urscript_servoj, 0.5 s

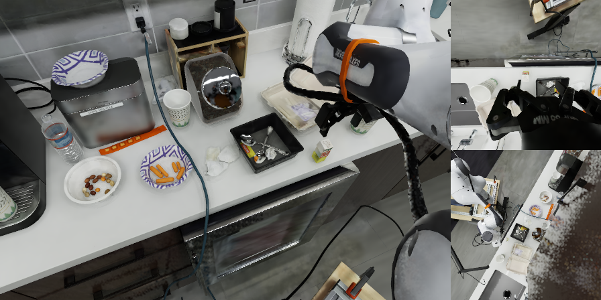R joints -32 -6 -22 -122 -1 118 -31, 308 -423 201, -1 0 -100, 39 92 0, 88. Camera 166 107 758, 42 -41 -81, -69 -72 0
servoj([-0.5594, -0.0966, -0.3764, -2.1335, -0.0259, 2.0570, -0.5333])
rq_move(0)

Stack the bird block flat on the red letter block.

servoj([-0.5558, -0.0990, -0.3757, -2.1406, -0.0312, 2.0616, -0.5269])
